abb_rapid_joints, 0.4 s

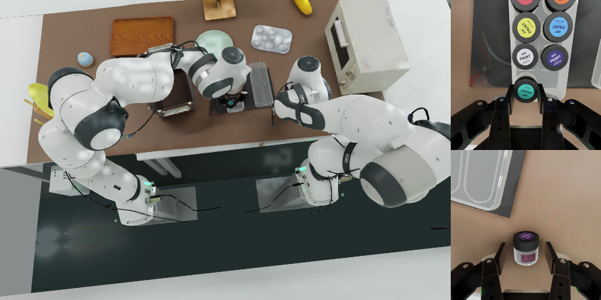R joints 6 -37 23 -175 18 140 -7, 260 -302 23, 1 0 -100, 33 -95 0, 57. L joints -38 9 -25 -124 8 133 -66, 298 -56 53, 1 1 -100, 4 -100 -1, 34. Camera -209 7 1086, 28 -2 -96, -10 -99 -1
T_ROB_R: MoveAbsJ [5.7,-36.5,22.6,-174.9,18.3,139.9,-7.1], vmax, fine, tool0;
T_ROB_R: g_MoveTo 56.6;
T_ROB_L: MoveAbsJ [-38.0,9.5,-24.8,-124.0,7.7,133.3,-66.4], vmax, fine, tool0;
T_ROB_L: g_MoveTo 33.8;

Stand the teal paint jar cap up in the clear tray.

T_ROB_R: MoveAbsJ [5.8,-36.5,22.6,-175.2,18.4,139.4,-7.1], vmax, fine, tool0;
T_ROB_R: g_MoveTo 56.8;
T_ROB_L: MoveAbsJ [-37.9,9.5,-24.9,-123.8,7.3,133.2,-66.3], vmax, fine, tool0;
T_ROB_L: g_MoveTo 0.0;
